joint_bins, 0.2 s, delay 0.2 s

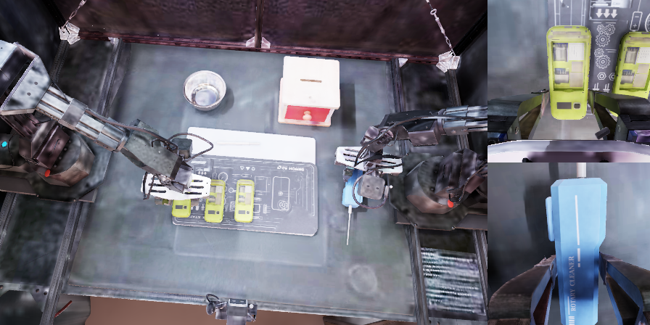R joints -16 -17 61 17 48 -111, 12 -278 31, -22 3 -98, 12 99 0, 35. L joints -12 7 33 -1 52 -106, -84 160 38, 0 3 -100, 3 -100 -3, 46. Camera -293 4 865, 37 1 -93, 7 -100 2

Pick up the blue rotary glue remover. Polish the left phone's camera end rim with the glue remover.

123 121 118 135 146 138 0 141 125 127 128 132 80 5
